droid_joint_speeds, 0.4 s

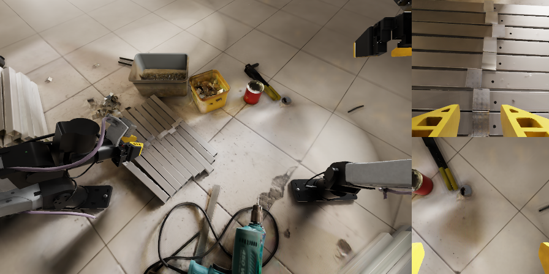R joints -12 76 99 -84 -6 -11, 272 -438 311, 49 1 -87, 2 -100 -1, 94. L joints -53 40 14 -17 -6 -8, 160 217 73, 53 -53 -66, -69 -73 3, 32. Camera -82 -4 559, 47 -2 -88, -3 -100 1

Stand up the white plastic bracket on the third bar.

[0.00, 0.00, 0.00, 0.00, 0.00, 0.00, 0.00, -0.03, 0.07, -0.01, -0.01, -0.01, -0.01, 0.67]
